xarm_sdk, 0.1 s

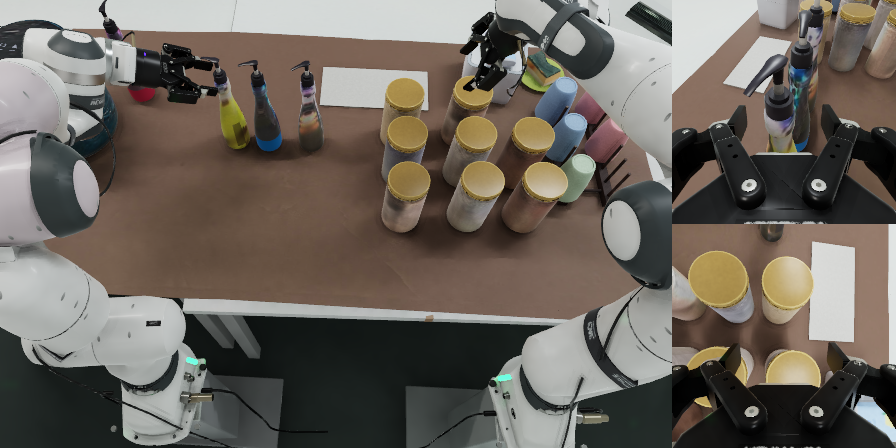R 581 -221 261, 11 42 -90, 99 4 13, 88. L 556 318 235, 26 -84 -47, -95 -30 0, 72. Camera -196 18 1077, 44 2 -90, 5 -100 0
right.set_servo_cartesian([580.6, -220.7, 261.3, 171.6, -24.3, 95.5])
right.set_gripper_position(850)
left.set_servo_cartesian([556.5, 318.3, 235.1, -179.7, -62.1, -73.0])
left.set_gripper_position(696)

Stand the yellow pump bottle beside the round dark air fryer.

right.set_servo_cartesian([580.5, -220.9, 261.3, 171.7, -24.3, 95.5])
left.set_servo_cartesian([565.3, 308.0, 225.1, -180.0, -62.2, -73.1])
left.set_gripper_position(698)
